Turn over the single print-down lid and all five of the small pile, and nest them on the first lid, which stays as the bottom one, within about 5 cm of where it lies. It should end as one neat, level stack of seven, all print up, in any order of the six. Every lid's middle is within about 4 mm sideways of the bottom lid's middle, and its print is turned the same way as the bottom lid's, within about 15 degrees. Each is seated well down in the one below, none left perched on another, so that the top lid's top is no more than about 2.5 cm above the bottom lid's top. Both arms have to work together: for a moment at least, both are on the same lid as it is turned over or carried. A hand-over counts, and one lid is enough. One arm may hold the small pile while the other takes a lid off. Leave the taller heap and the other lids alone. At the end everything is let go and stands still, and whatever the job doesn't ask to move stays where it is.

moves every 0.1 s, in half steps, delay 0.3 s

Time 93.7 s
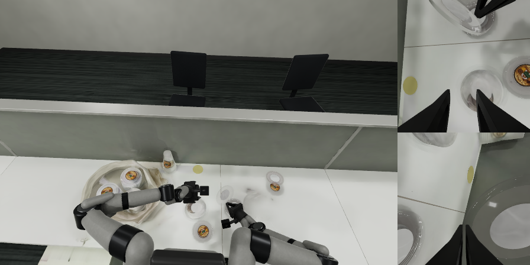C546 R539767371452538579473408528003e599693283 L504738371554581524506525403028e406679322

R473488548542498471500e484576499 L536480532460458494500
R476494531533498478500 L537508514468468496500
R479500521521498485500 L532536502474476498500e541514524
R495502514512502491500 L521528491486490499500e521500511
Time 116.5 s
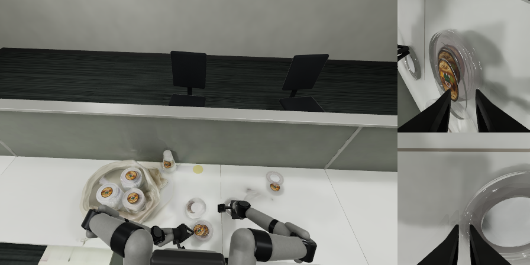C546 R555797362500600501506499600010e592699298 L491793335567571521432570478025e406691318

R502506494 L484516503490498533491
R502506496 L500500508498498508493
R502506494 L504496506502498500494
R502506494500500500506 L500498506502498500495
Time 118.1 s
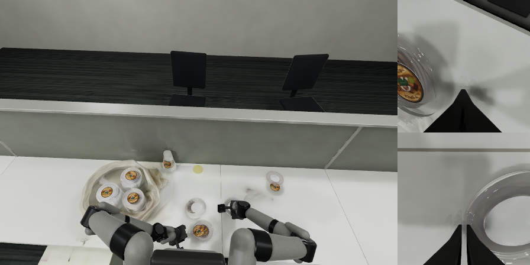C546 R555797362500600501506499600005e593699298 L482799333535593511412537470000e408687320

R504456504504500502500 L516504497
R504460500504500504500 L518504497
R504468494507500510500 L524502499
R500468498513500513500 L524502501
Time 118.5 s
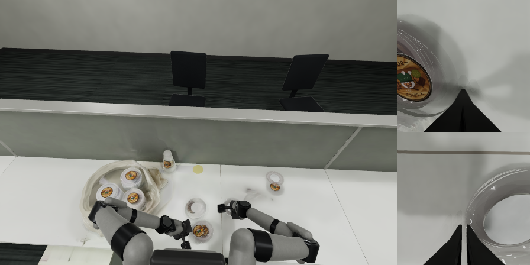C546 R554792360499600500506500600005e594695296 L486798339527596509409528471000e412688324

R504474494513502517500 L524500505
R503482482511500519500 L522502503
R503484480513500521500 L516502501
R503482482515500521500 L510502501
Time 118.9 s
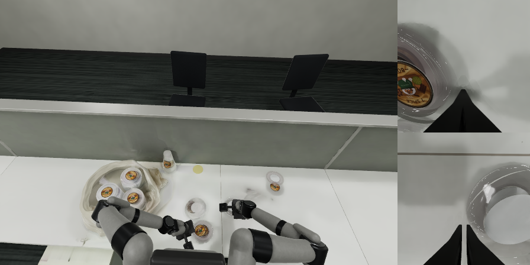C546 R554786358489599506506495600005e596689291 L490798339526596508408528471000e413689326

R503484482515502523500 L504502500
R503486480516502525500
R503488480516500525500 L492494498
R507490480516502525500 L482486495
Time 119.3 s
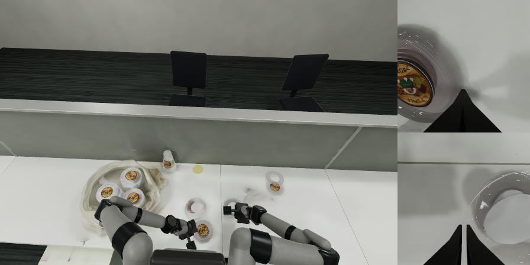C546 R553784355475596514507488599005e598683285 L493798339527596508408528471000e415690327

R509490479516502525500 L488470493
R507492476514502525500 L494458500
R505492476514502525500 L504448496503500488508
R505492478514502525500 L506442496509500475508
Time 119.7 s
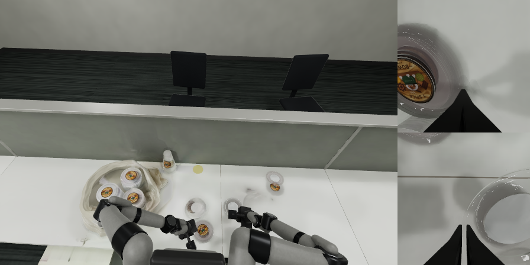C546 R552781351454585525510477597005e599677281 L492795340527596509409528470000e413688325

R505492478516502525500 L506442496512500463514
R505490478516504525500 L510446497515500457510
R503492476514502525500 L512448499515500451515
R503492476514500525500 L514448493515500449511
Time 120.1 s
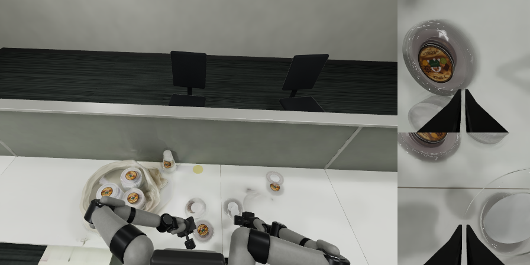C546 R552779346439572534515469594004e599676279 L494784339542590514415544471008e408682321

R503494482513500519500 L510462491512500459511
R499496488511500515500 L509472489508500469506
R496496496507500510500 L506486492503502486500
L500498494
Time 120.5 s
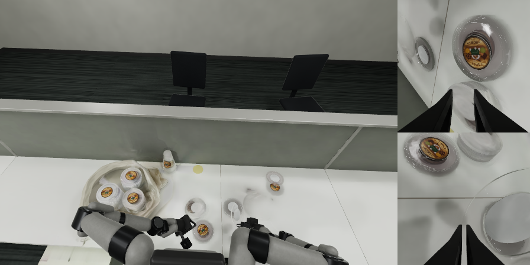C546 R553777342429559540522465591004e599679279 L496774341566572523432570477024e403680315

R500496504 L500500494
R500496504 L500500496
R500496504 L500500496
R500498504 L500500496
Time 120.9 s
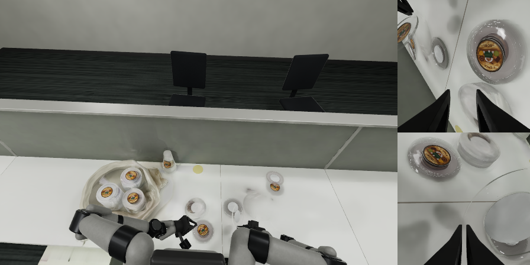C546 R553777340426553541524464590004e600681279 L497771340572564525439577479028e402681314

hold
hold
hold
hold
